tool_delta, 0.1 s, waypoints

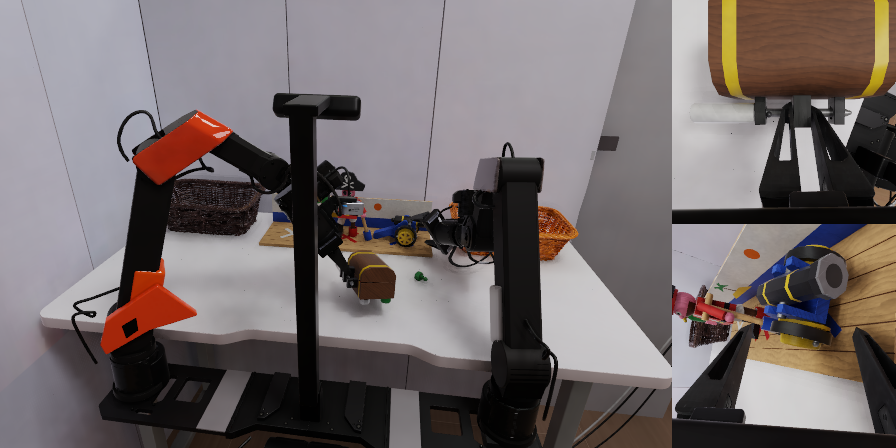R 220 456 985, -47 33 82, 56 83 -1, 75. L 23 430 745, 57 82 -4, 23 -21 -95, 12. Camera 520, 0 41 91, 100 -1 0

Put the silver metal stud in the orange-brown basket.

R500500500500499500501 L500459458502502465488
